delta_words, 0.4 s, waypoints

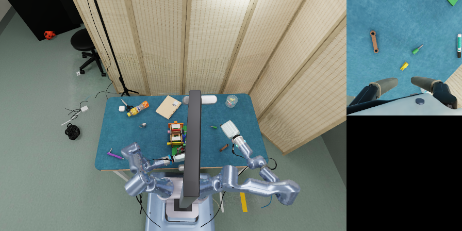R 343 1132 523, 3 94 33, -56 -25 79, 20, tips -6 74 132, -4 119 139, -12 86 85, -30 86 81, -49 91 78. L 67 1295 460, 21 28 94, 98 0 -22, 30, tips -8 68 135, -6 122 142, 5 86 85, 23 87 81, 41 93 78. Camera 1403, -1 87 49, 100 1 0

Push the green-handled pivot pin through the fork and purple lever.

R right 0 tipaway 0 open 5t500500500i500500500r500500500l500500500 L left 7 up 14 near 32 tipaway 0 open 7t500501500i500500500m500500500
